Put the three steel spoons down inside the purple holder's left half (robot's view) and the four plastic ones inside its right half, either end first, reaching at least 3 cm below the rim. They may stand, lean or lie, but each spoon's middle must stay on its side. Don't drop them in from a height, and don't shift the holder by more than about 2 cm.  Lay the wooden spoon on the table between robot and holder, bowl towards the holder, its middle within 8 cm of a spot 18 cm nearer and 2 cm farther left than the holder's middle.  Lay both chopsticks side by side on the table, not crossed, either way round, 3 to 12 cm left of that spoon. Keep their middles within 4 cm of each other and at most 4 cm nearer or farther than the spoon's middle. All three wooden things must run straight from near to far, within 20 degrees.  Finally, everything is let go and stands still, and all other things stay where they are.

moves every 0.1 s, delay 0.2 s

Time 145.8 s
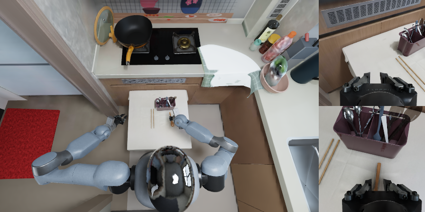C570 R536834346486592536595502532026e614743267 L434802342534570563588500453023e373687238

R504504503490504496500
R503507497484506495500e484476545
R503505503483507494500e479468554
R506505508484507494500
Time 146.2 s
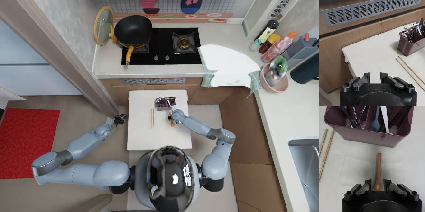C570 R535836343493598518597503525026e610737281 L434802342534570563588500453023e373687238

R508504507492504496500
R508501507
R504502499
R502501499
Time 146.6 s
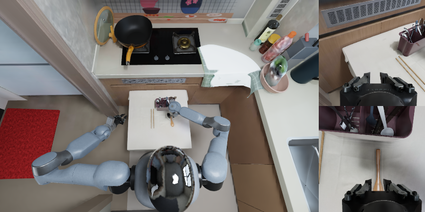C570 R535837345499600502598501518026e603728297 L434802342534570563588500453023e373687238

hold
hold
hold
hold
hold
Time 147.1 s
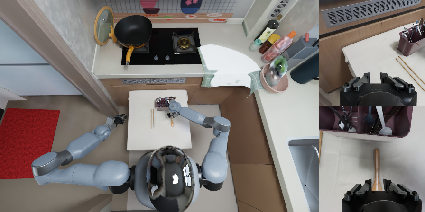C570 R536838345499600502598501518026e603728297 L434802342534570563588500453023e373687238

hold
R499514505
R498528510
R500526507e482495514
R502519504e487491514
R503515507
R500513503
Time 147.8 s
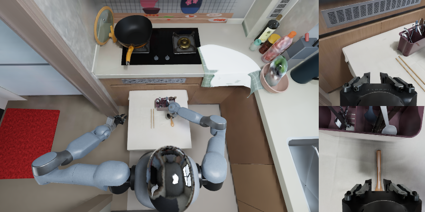C570 R535846346498600500598502518026e598728299 L434802342534570563588500453023e373687238

R501510501
R500505500e493489511
R499503500e493484514
R500499504500498499474
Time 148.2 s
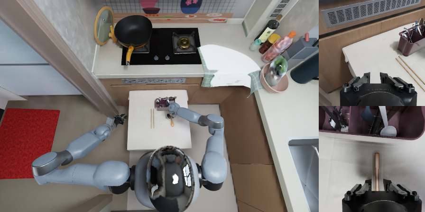C570 R536851347499600501598501517026e595727301 L434802342534570563588500453023e373687238

R500499502500499499474
R499499502500500500483
R499500501500500500491e495488509
R498495500500500500491e497483511
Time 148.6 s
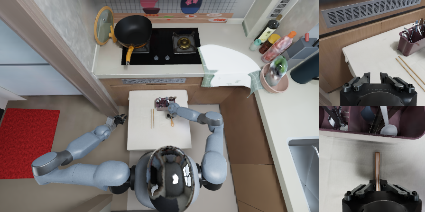C570 R536852347499600501598500518009e593724305 L434802342534570563588500453023e373687238

R500490501501499500491
R499474497
R502461495
R497472498e509478507
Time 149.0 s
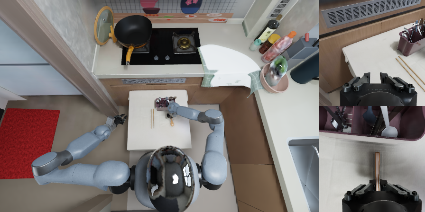C570 R536849347499600501598500518009e593719307 L434802342534570563588500453023e373687238

R495490499e499488506
R499501497
R499500498
R499500498
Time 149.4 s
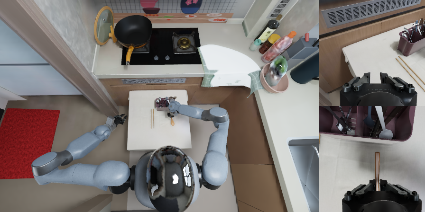C570 R536840347499600502598501518009e598713308 L434802342534570563588500453023e373687238

hold
hold
hold
hold
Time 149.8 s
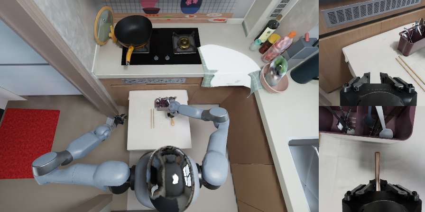C570 R536840347499600501598501518009e598713308 L434802342534570563588500453023e373687238

hold
R497497499500492500491
R495493499500484500491
R492492499500481500491
R492494498500481499491e486479514
R491496497500481499491e482477516
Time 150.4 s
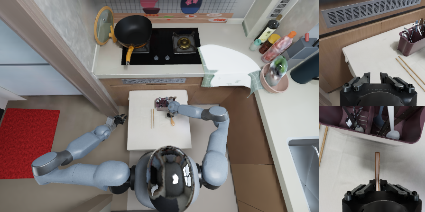C570 R534839346499600501595501533009e596711310 L434802342534570563588500453023e373687238

R492496500500480499491
R493497499500481500491
R493498499500481499491
R493498499500481499491e475478512
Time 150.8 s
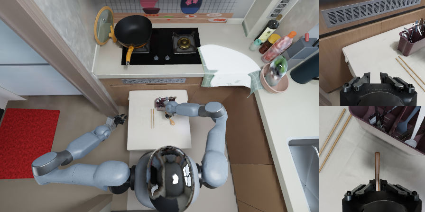C570 R530837345498600500582502558009e590703315 L434802342534570563588500453023e373687238

R492498500501480499491
R495499502501481499491
R493500499500481500491
R493500499500481500491e474483507
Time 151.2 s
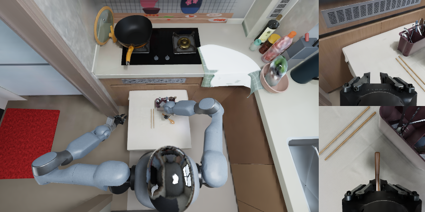C570 R526836345498600500562501578009e581695319 L434802342534570563588500453023e373687238

R494499501501482499491e472481507
R495499503501481499491
R495500501501481500491
R495501502501482499491
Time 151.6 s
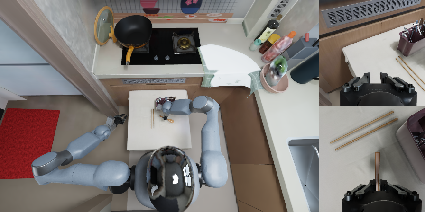C570 R522836344498600499538501593009e572690321 L434802342534570563588500453023e373687238

R493500500500482499491
R493501501500481500491
R496501503501481500491
R496501502501481500491e496502500
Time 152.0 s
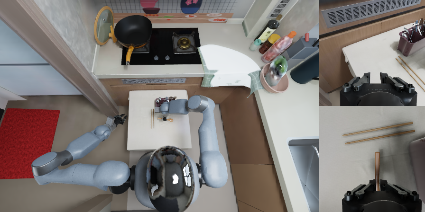C570 R519837343498600499511502599009e565688322 L434802342534570563588500453023e373687238

R494501501501481500491e500505500
R493502499500483500491
R494502499500482500491
R495502501500481500491e500506499
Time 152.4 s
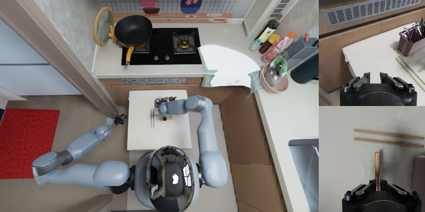C570 R516837343499600499483501598009e563688322 L434802342534570563588500453023e373687238

R497501503500481500491e507509499
R494503500500483501491
R494503500500482500491
R496503500500481500491e502508499
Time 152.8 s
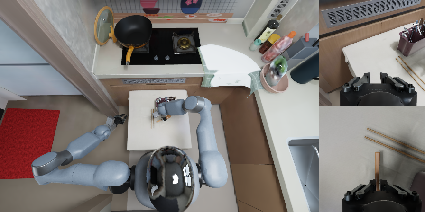C570 R514838343499600498456501590009e561689322 L434802342534570563588500453023e373687238

R496503502501482500491e507510499
R496504499500483500491
R494503499500482500491
R497503501500482500491e504509499
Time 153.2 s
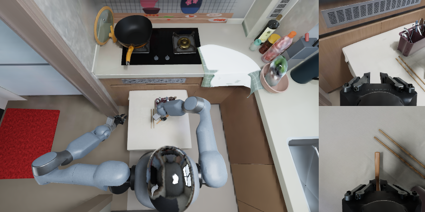C570 R511839342499600498432501574009e561691322 L434802342534570563588500453023e373687238

R498503501500482500491e509511499
R497504500500483501491
R496504500500482501491
R498504501500481500491e504510498
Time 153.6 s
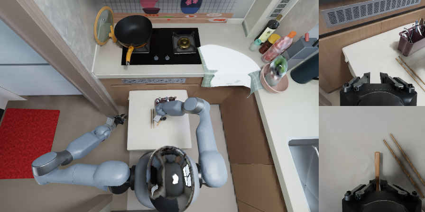C570 R510840342500600498415501552009e561694321 L434802342534570563588500453023e373687238

R498503503501481500491e509513498
R498504500500483501491
R498504500499483500491
R499504502500482500491e505511498
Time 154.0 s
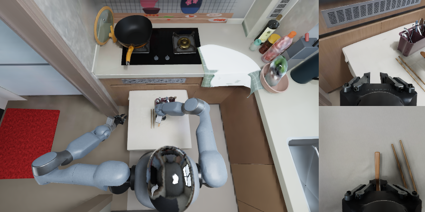C570 R508841341500600498403501526009e562697321 L434802342534570563588500453023e373687238

R499503504501481500491e511514497
R500511499500490501491
R498514500500497501491
R500514501
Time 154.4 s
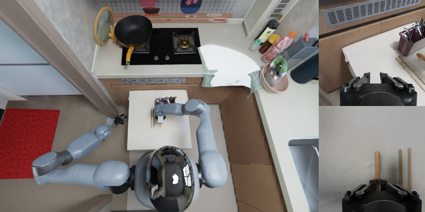C570 R508842341501600498400501502009e563699320 L434802342534570563588500453023e373687238

R500512502500499500491e510524493
R501510501e514525492
R501510499
R500508501500500500491
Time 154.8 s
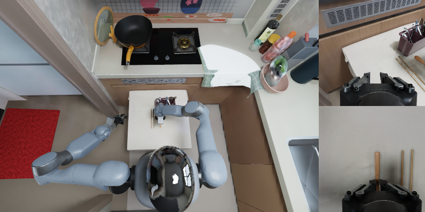C570 R507847341501600499400501497009e564706318 L434802342534570563588500453023e373687238

R500508502
R500508501e508518493
R501505501e510516493
R501503499
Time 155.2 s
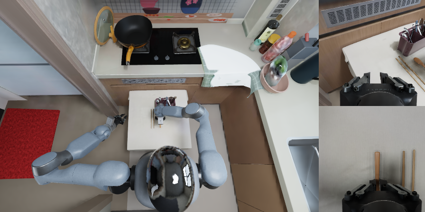C570 R507850341501600498400501496009e565710317 L434802342534570563588500453023e373687238

hold
R502501501
R502501501
hold
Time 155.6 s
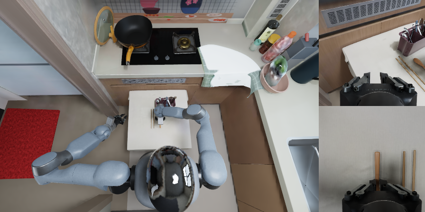C570 R507851341500600498400500497009e567714315 L434802342534570563588500453023e373687238

hold
hold
R500500500500499500514
R500499500500499500513
R504476499500500500511
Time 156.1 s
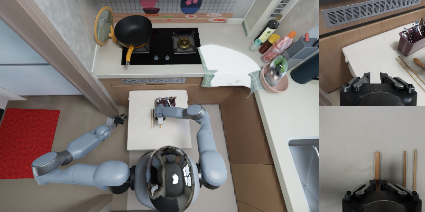C570 R507851341501600498400501497010e568713315 L434802342534570563588500453023e373687238

R508453498e536479505
R515442497e548474503
R518446488
R526450485499498501515
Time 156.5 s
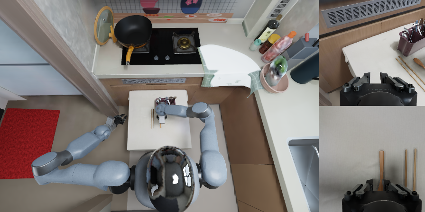C570 R511840342502600499400502498021e576708316 L434802342534570563588500453023e373687238

R530452486500498501515
R536456485500499501538e550473487
R538458484500499501530e551476482
R533456485500499501540
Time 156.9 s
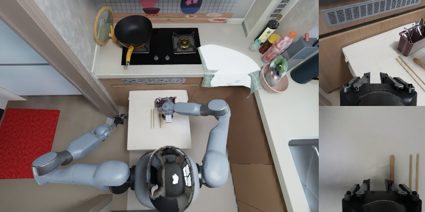C570 R522823338501600499400501497033e593697316 L434802342534570563588500453023e373687238

R528451487500498501540
R513469492500498501535
R502489497500499500519
R498499496499499500507
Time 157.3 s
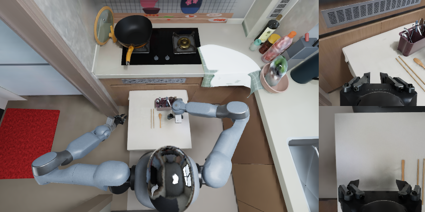C570 R537805333500600498400500497083e612686308 L434802342534570563588500453023e373687238

R499499498
hold
hold
hold
